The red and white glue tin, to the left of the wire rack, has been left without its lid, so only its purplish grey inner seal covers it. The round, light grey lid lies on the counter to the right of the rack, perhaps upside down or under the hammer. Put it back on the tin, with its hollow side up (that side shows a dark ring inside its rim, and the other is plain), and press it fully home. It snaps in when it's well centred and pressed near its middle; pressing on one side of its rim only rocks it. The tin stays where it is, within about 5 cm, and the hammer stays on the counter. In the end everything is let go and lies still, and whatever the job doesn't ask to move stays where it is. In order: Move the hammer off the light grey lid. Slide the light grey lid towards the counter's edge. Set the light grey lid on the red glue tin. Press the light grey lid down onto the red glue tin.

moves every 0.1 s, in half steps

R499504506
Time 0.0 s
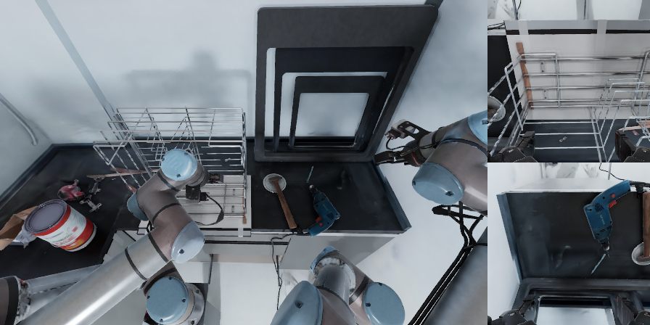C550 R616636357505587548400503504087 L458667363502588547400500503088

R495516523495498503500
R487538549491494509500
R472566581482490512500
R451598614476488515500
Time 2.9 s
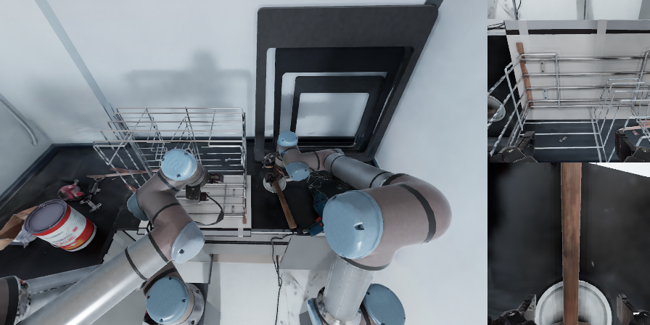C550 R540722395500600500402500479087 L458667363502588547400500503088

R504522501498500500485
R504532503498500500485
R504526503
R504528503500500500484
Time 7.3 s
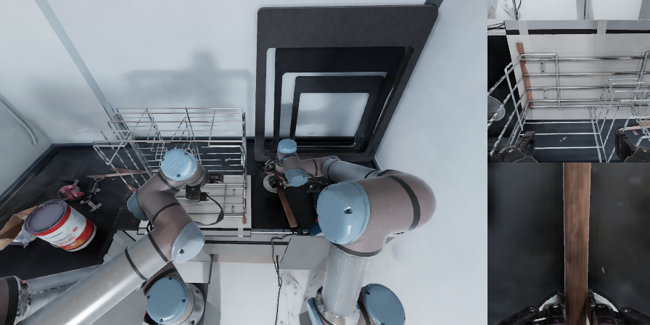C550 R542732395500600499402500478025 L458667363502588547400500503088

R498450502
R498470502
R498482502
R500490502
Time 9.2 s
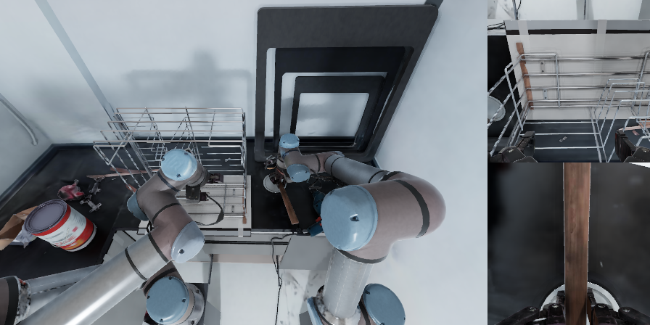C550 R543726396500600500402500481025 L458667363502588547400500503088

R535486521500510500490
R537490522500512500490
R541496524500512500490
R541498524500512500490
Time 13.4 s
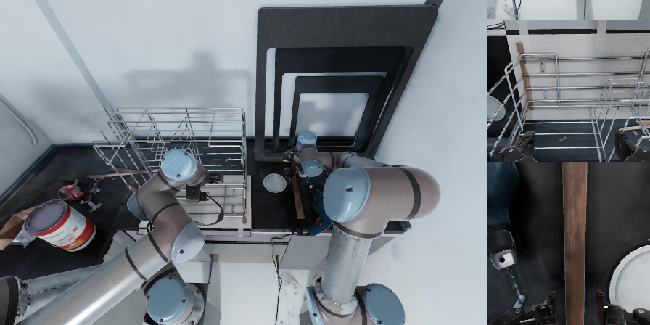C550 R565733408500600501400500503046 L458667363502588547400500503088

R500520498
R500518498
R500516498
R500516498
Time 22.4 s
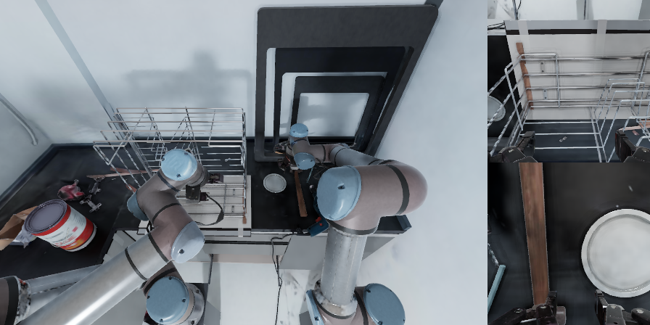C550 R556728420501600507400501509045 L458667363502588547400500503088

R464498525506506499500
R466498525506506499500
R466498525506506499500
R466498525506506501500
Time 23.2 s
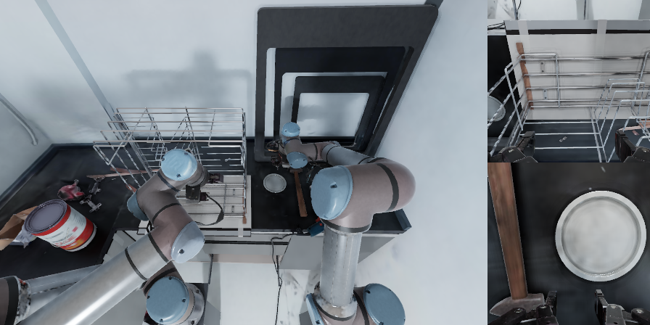C550 R548728425502599511401500514045 L458667363502588547400500503088

R478498515504504499500
R480498515
R482498514
R486498510
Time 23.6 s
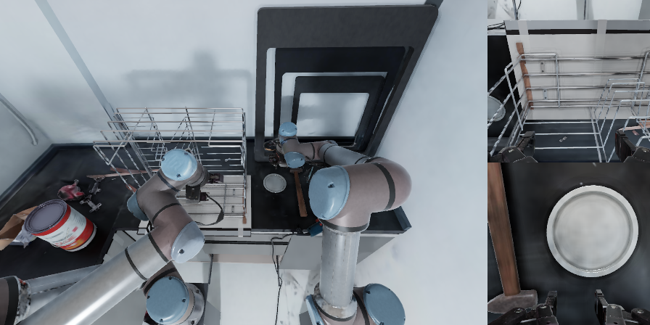C550 R546728427502599513401500515045 L458667363502588547400500503088

R487498508502502500495
R489498508502502500495
R489498508502502500495
R489498508
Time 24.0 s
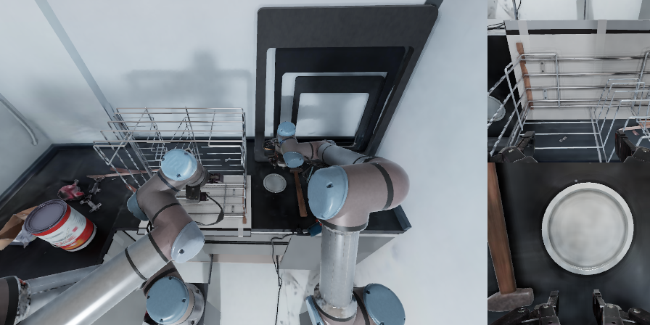C550 R545728428502599513401500516040 L458667363502588547400500503088

R489498508
R489500506
R491500507502502500500
R491500505
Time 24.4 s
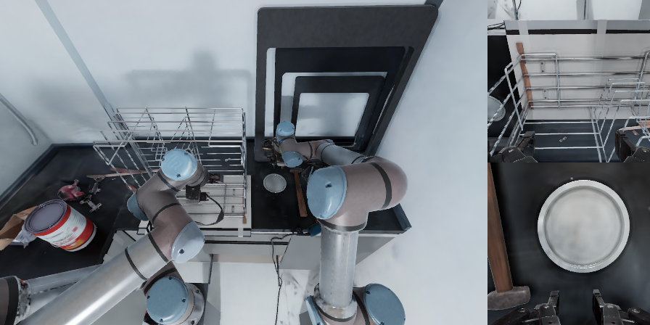C550 R544728428502599514401500516040 L458667363502588547400500503088

R491500505
R491498505
R493498505
R493498507502502498500
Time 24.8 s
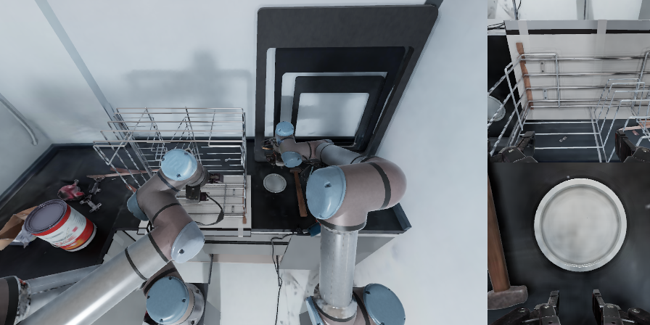C550 R543728429502599514401500517040 L458667363502588547400500503088

R493498507
R491500505
R491498505
R491500505
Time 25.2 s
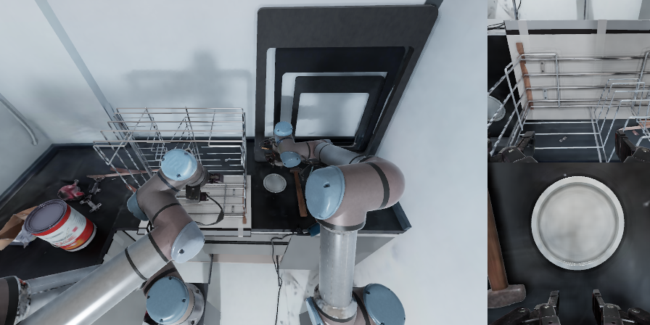C550 R542728430503599515402500517040 L458667363502588547400500503088

R493498505
R495500503
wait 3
R498504500 L504504488500500502500
R500508500 L507508479499500504500
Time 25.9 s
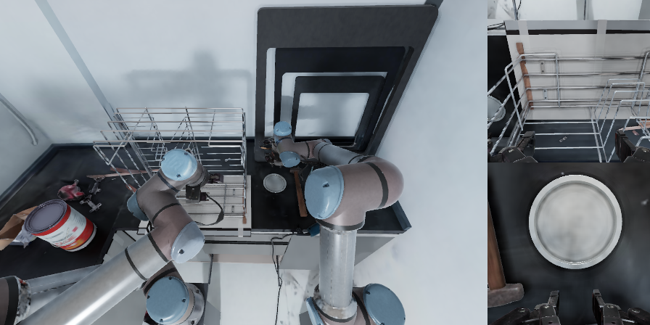C550 R541728430503599515402500517040 L458667362502588547400500503088

R500512500 L511512469501500506500
R500514500 L514514462501500508500
R500514500 L511512469501500506500
R500514498 L513512467501500508491
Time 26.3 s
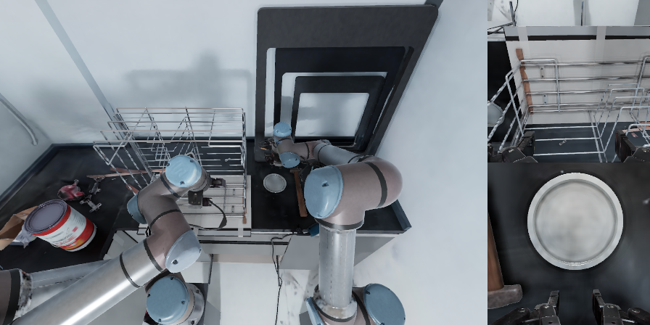C550 R541729430503599515402500517040 L460669358499588547400498503088

R500516498 L513514466501500508491
R500516498 L514514462501500508491
R500518498 L514516460501500508490
R500518498 L514516458501500508494
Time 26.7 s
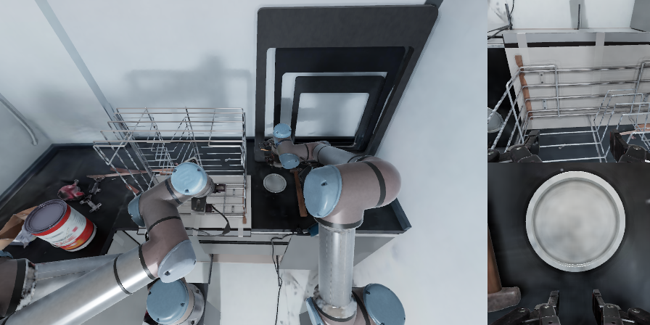C550 R541731430503599515402500517040 L462670354496588547400494503079

R500518498 L514516458501500510500
R500518498 L514516456501500510500
R500514498 L511512467499500508500
R500514498 L511512467499500508495
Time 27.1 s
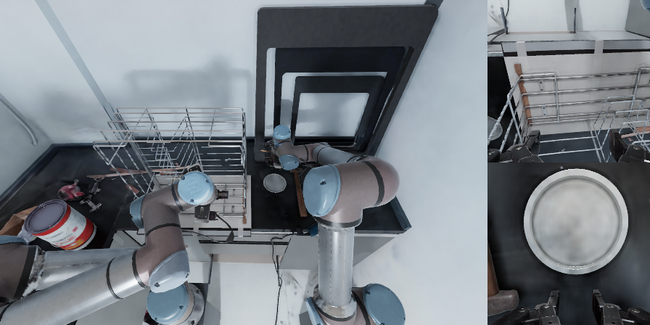C550 R541733430503599515402500517040 L463672350493588547400491503078

R500514498 L511512467499500506495
R500514500 L513512467501500506495
R500514500 L513512466501500506490
R500512500 L513512467501500506500
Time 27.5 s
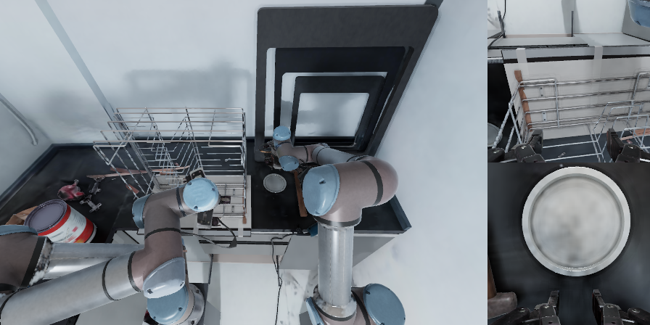C550 R541734430503599515402500517040 L465674345491588547401488503073

R500512498 L511512469501500506500
R500510498 L508510473501500506500
R500510498 L508510475501500506504
R500508498 L507508479499500506505
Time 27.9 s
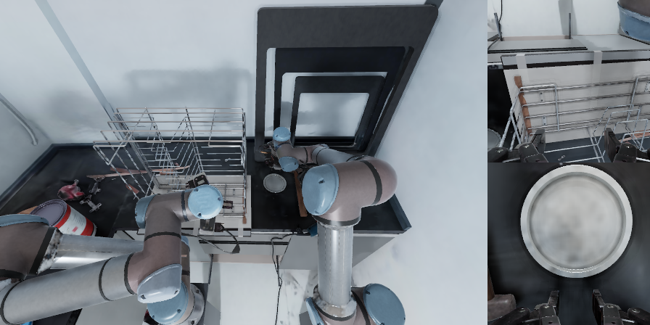C550 R541736430503599515402500517040 L466675342488587547401485503068

R500508498 L507508481499500504505
R500508498 L507506483499500504505
R500506498 L506504487
R500506498 L506504489
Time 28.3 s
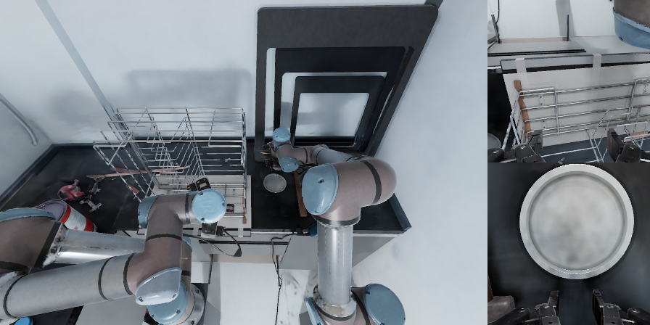C550 R541736430503599515402500517040 L467676340487587547401484503073

R500506500 L504502488
R500506500 L504502488
R500506500 L504502488500500502500
R500504500 L504504488
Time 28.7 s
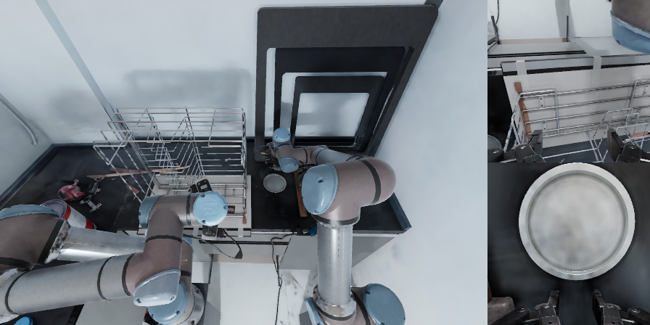C550 R541737430503599515402500517040 L467676338486587547402483503073

R500504498 L503504490
R500504498 L503502490
L503502492
R500504498 L503502492500500502500
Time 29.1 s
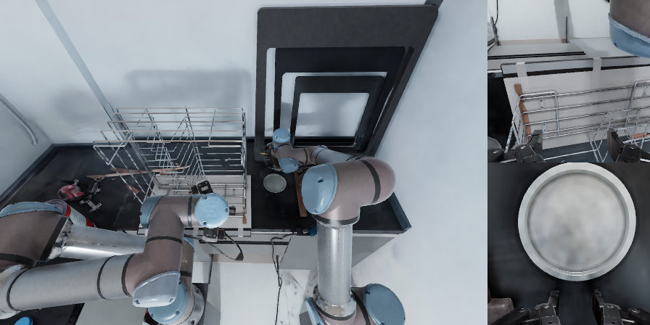C550 R541738430503599515402500517040 L467677337486587547402482503073

L503502492
L503502492
R500502500 L503502492
R500502500500502502500 L503502492
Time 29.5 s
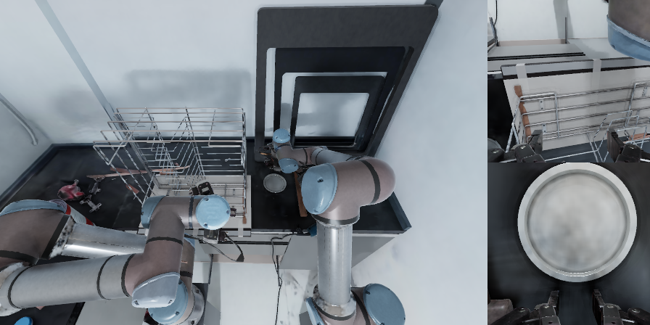C550 R541738430503599515402500517040 L468677336485587547402482503073

L503502492502500502500
R498502500 L503502492
L503502492
L503500494
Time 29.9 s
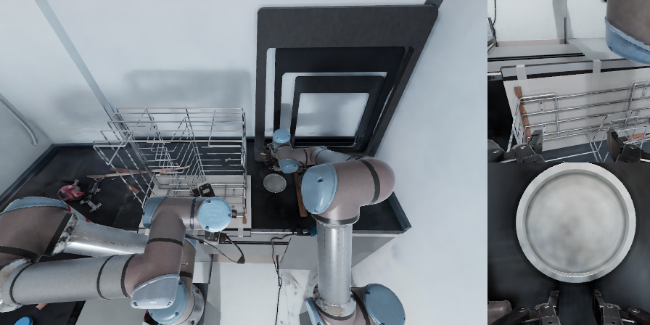C550 R541738430503599515402500518040 L468677336484587547402481503073

L503500496
hold
hold
L506502501500502502500
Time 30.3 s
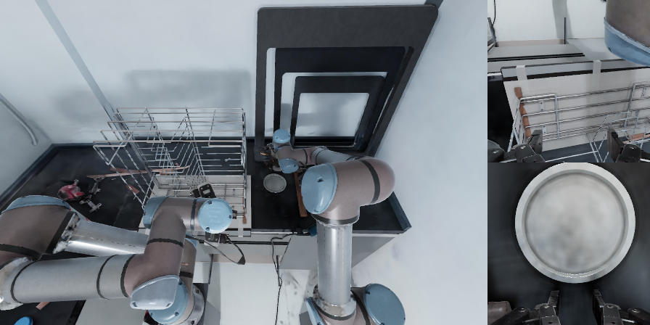C550 R541738430502599515402500518040 L468677335484587548402481503073

L523510507505508509500
L548524515510516518500
L578544521516526529500
L607564528523536540500
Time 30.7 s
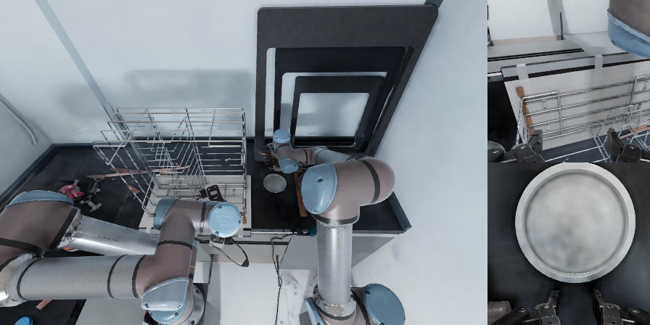C550 R541738430502599515402500518040 L473680337482584551404474508073

L631586529529548551500
L650606528534558559500
L661624521539566566500
L662638513544574573500
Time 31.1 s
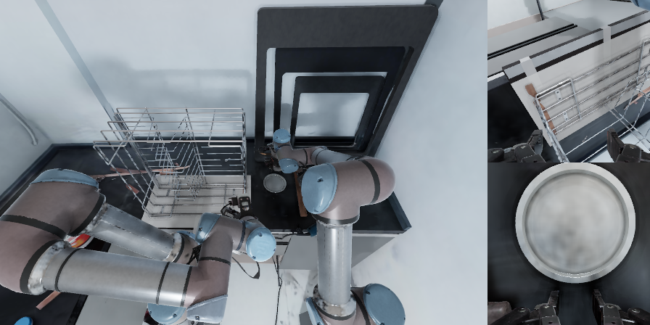C550 R541738430502599515402500518040 L491691340477571567416451523073

L659648505548578576500
L648654495549582578500
L634654485551584578500
L618648479551584578500
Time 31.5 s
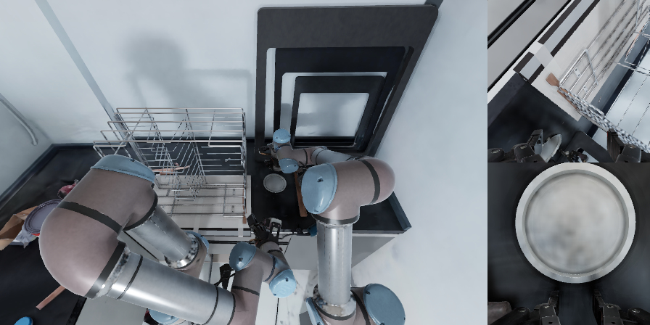C550 R541738430502599515402500518040 L509709340483548586446422533073

L599638474550580574500
L583624472547576569500
L567608471543570563500
L552590473539560554500
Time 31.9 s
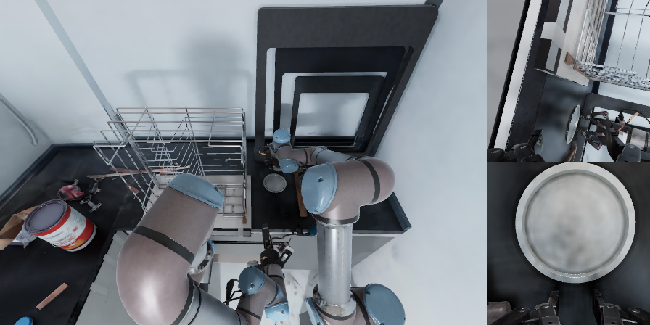C550 R541738430502599515402500518040 L520725337502528596482406528073

L538570477532550543500
L525550483524536532500
L516532488515524520500
L509518493508514511500
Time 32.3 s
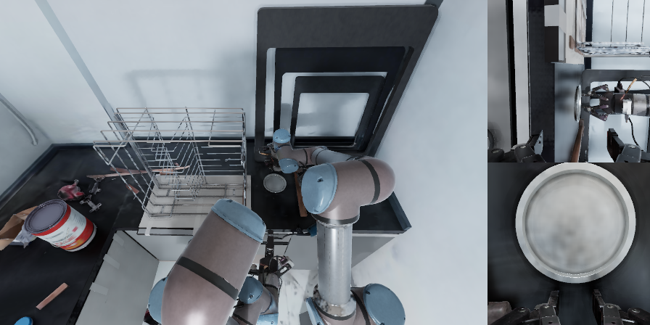C550 R541738430502599515402500518040 L524732335515518597500402519073

L505510497505506507500
L502504498
hold
hold
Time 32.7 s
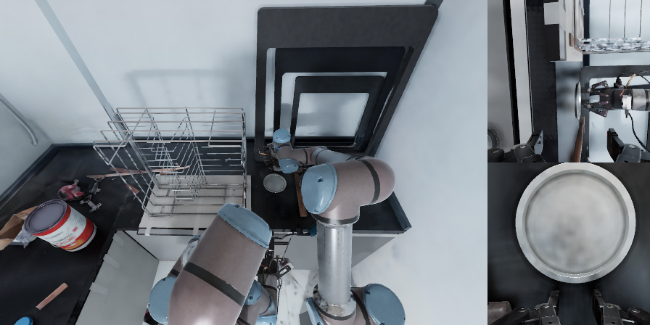C550 R541738430502599515402500518040 L524733334516517597503401517073

hold
hold
hold
R500500488
R499500478
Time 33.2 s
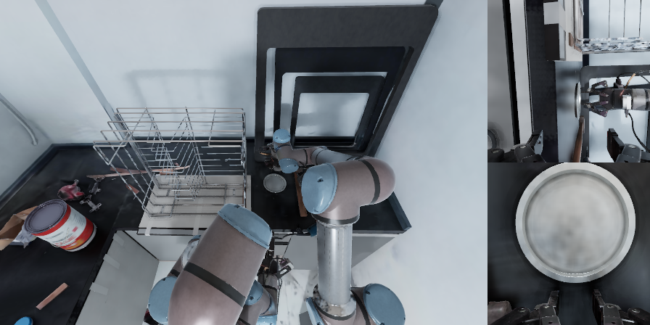C550 R541738429502599515402500518040 L524733334516517597503401517073

R497502465500498498500
R494502457
R493502452
R493502450498500500500
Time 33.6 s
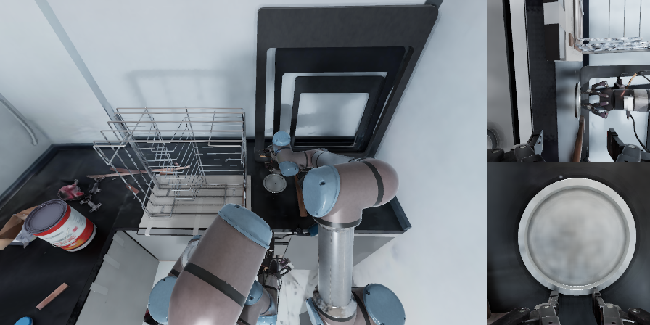C550 R541738425503599515402500518040 L524733334516517597503401517073

R491502448
R491502448496500501500
R492502458
R492502458
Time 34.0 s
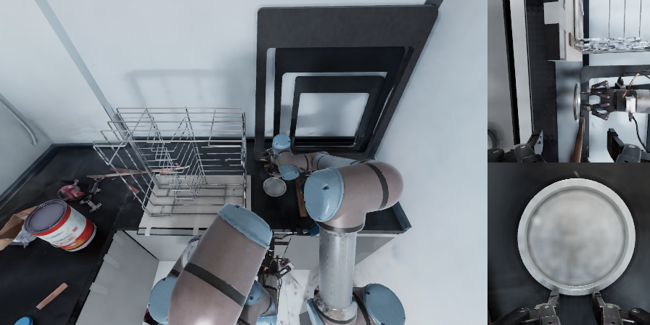C550 R540738419503599514402500518040 L524733334516517597503401517073

R492502458496500499500
R492502454
R491502452496500499500
R491502450
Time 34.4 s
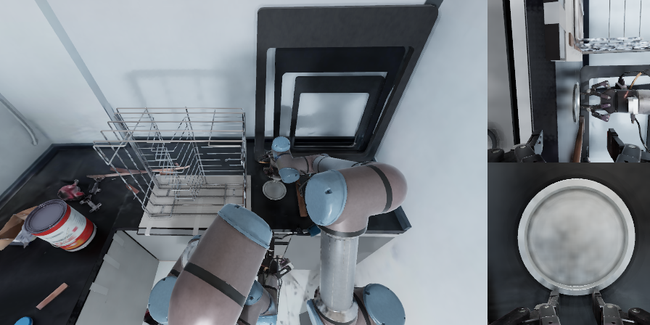C550 R539738414503599513402501518040 L524733334516517597503401517073

R491502450496500501500
R494502461
R492502460
R492502458496500501500
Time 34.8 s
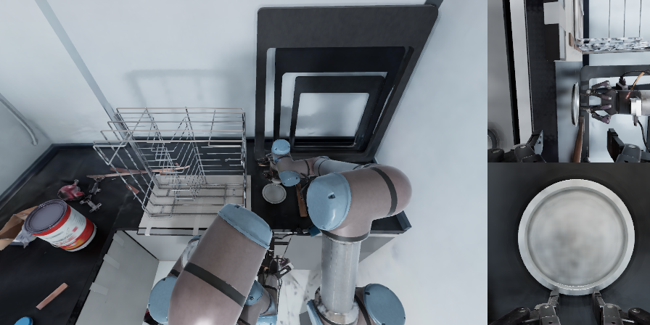C550 R538738409502599512402500517040 L524733334516517597503401517073

R490502454
R491502452
R491502450496500501500
R491502450
